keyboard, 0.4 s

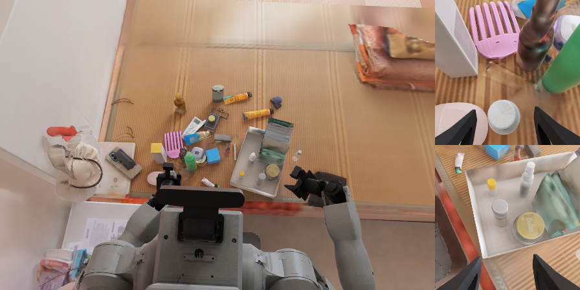R 298 1181 323, -58 71 39, 55 -1 84, 49. L -205 1300 388, 4 68 73, 100 1 -7, 55. Camera 1378, 0 93 38, 100 0 0

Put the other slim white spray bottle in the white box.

L> d1 x55
